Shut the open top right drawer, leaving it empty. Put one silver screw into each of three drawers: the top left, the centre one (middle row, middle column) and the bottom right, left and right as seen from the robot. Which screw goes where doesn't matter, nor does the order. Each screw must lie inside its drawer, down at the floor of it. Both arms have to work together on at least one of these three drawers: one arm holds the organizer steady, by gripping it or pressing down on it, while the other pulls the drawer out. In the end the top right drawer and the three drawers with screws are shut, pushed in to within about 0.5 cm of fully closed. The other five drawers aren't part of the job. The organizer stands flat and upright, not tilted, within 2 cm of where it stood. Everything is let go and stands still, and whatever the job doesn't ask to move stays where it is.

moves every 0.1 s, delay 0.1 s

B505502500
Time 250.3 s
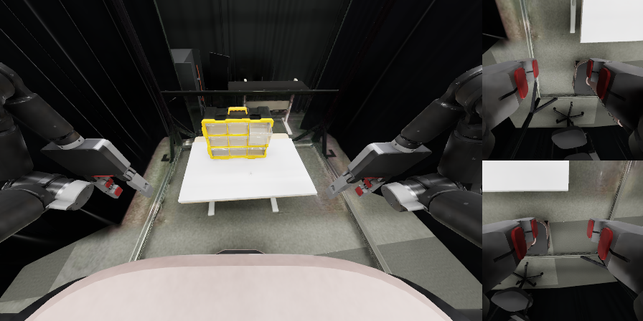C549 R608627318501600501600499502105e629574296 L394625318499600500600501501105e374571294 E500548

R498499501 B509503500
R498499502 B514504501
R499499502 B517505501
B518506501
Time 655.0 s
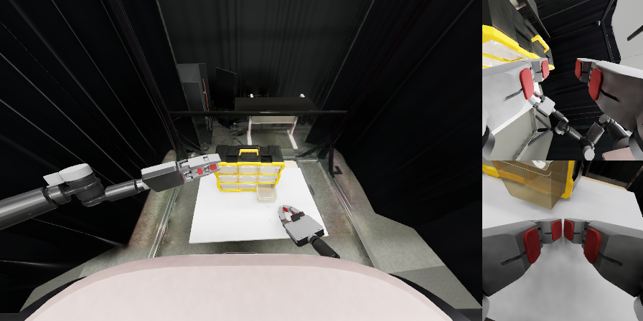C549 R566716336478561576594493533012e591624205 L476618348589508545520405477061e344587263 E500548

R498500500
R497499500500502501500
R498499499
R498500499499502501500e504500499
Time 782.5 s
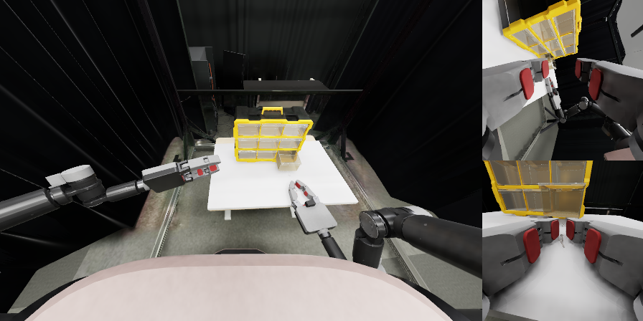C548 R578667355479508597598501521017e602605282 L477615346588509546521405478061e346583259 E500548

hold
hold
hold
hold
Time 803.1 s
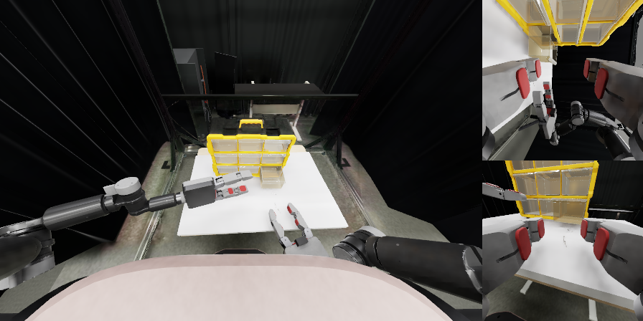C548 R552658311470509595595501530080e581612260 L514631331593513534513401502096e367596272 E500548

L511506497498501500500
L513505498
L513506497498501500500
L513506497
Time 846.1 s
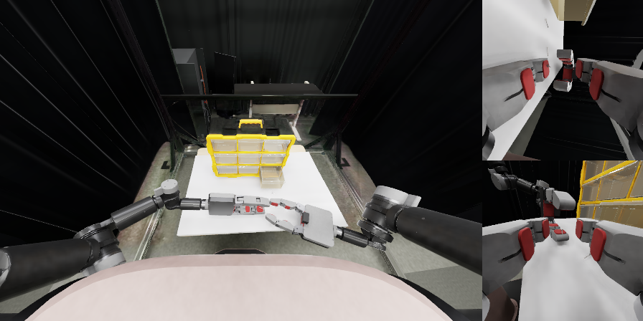C548 R540657311407504535535501594060e602602277 L535656314599515503515401501062e399611272 E500548

hold
hold
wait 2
L501500500500501500490
L500500500500501500490
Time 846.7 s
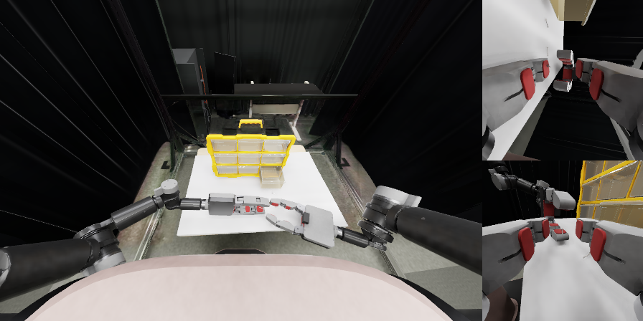C548 R540657311406504535535501594060e603602277 L536657314599515502515401502051e399611272 E500548

hold
hold
hold
L500500500500500500489
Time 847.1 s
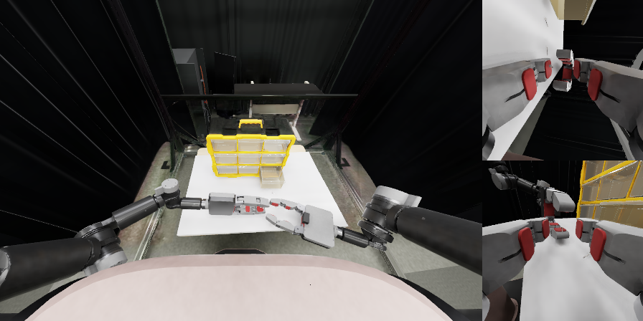C548 R540657311406504535535501594060e603602277 L536656314599514502514401501052e400611272 E500548

L500500500500500500489
hold
hold
hold
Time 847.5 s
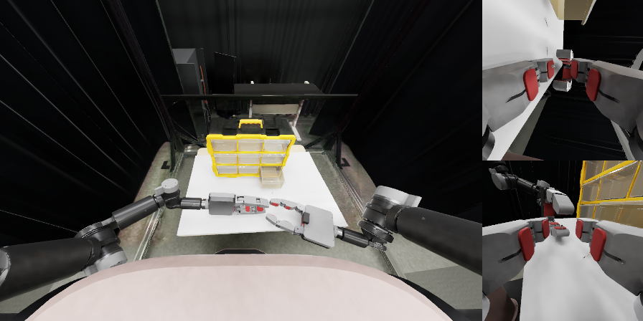C548 R540657311406504535535501594060e603602277 L536656314599514502514401501042e400611272 E500548

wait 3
L500500500500500500490
L500500500500500500490
hold
hold
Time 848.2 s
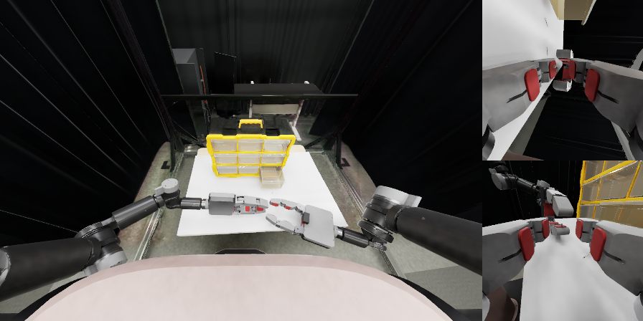C548 R540657310406504535535501594060e603602277 L536656314599514502514401501032e400611272 E500548

hold
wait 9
L500500500500500500488
L500500500500500500488
hold
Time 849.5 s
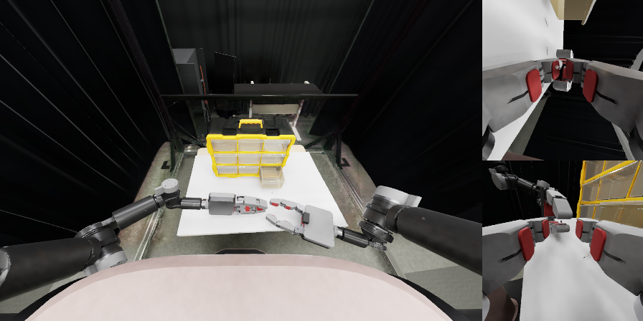C548 R540657310406504535535501594060e603602277 L536656314599514502514401501020e400611272 E500548

hold
hold
hold
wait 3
L500500500500500500490
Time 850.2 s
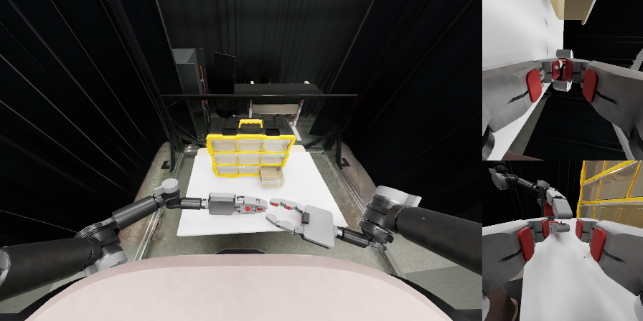C548 R540657310406504535535501594060e603602277 L536656314599514502514401501020e400611272 E500548

L500500500500500500490
hold
hold
hold
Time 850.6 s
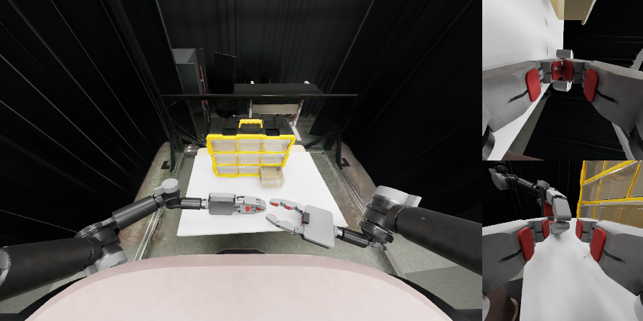C548 R540657310406504535535501594060e603602277 L536656314599514502514401501010e400611272 E500548

hold
hold
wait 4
L500500501500500500508
L500500500500500500508
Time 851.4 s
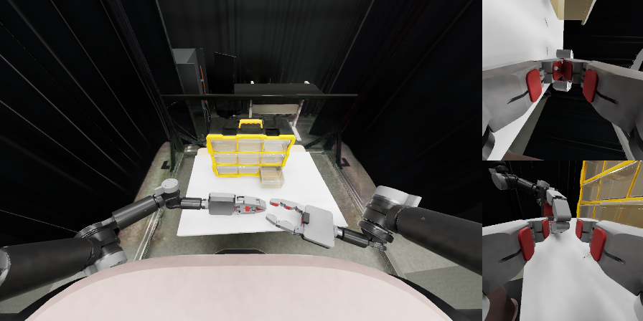C548 R540657310406504535535501594060e603602277 L536656314599514502514401501013e400611272 E500548

hold
hold
hold
hold
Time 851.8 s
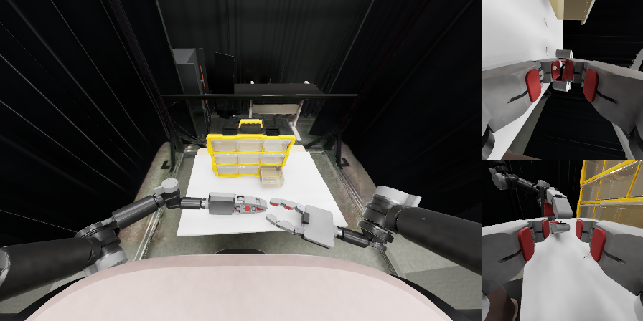C548 R540657310406504535535501594060e603602277 L536656314599514502514401501019e400611272 E500548

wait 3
L500500500500500500508
L500500500500500500509
hold
hold
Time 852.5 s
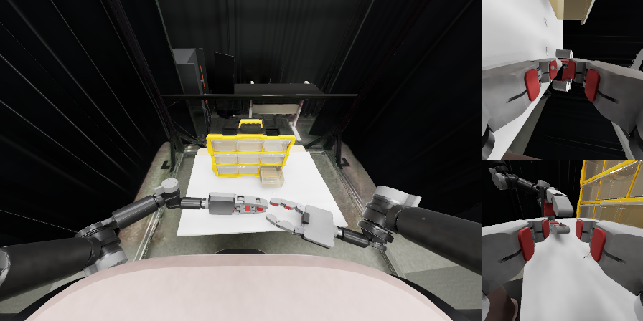C548 R540657310406504535535501594060e603602277 L536656314599514502514401501028e400611272 E500548

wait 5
L500500500500500500508
L500500500500500500508
hold
hold
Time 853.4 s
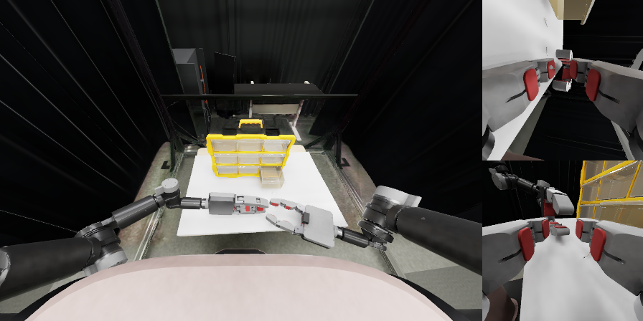C548 R540657310406504535535501594060e603602277 L536656314599514502514401501036e400611272 E500548

hold
hold
L500500500500500500509
L500500500500500500509
hold
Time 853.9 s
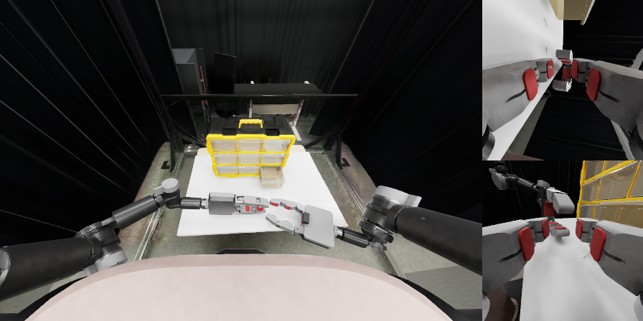C548 R540657310406504535535501594060e603602277 L536656314599514502514401501044e400611272 E500548

hold
hold
hold
L500500500500500500508
L500500500500500500508
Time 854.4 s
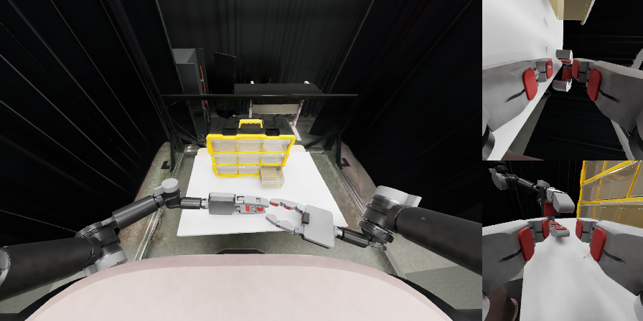C548 R540657310406504535535501594060e603602277 L536656314599514502514401501048e400611272 E500548

hold
hold
hold
hold
L501500500500500500508
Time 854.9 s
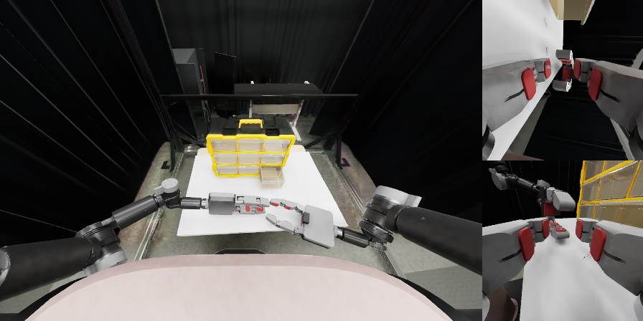C548 R540657310406504535535501594060e603602277 L536656314599514502514401501054e400611272 E500548

L500500500500500500508
hold
hold
hold
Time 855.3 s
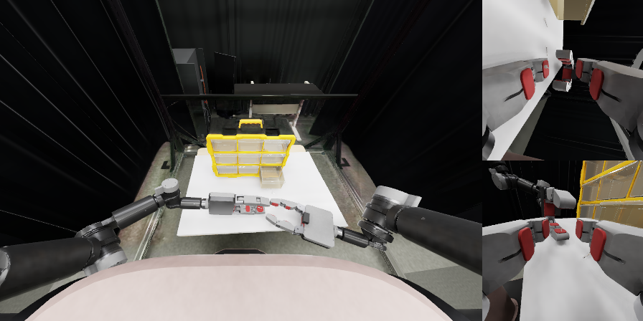C548 R540657310406504535535501594060e602602277 L536656314599514502514401501062e400611272 E500548

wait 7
R495500502500500500489
R491500503500500500489
R489499503500500500489
R489500502500500500487
R493500501
